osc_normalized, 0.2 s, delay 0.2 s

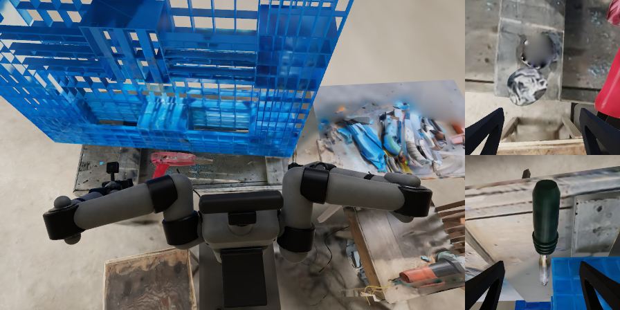R 267 -277 114, 35 -6 -93, 17 99 0, 69. L 270 469 98, 50 2 -87, 6 -100 1, 68. Camera -181 26 1202, 46 -2 -89, -6 -100 -1

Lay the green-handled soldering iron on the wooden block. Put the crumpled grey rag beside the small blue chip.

[0.038, 0.005, -0.102, 0.006, 0.015, -0.002, -0.56, 0.047, 0.039, -0.081, 0.000, 0.000, 0.000, -0.54]
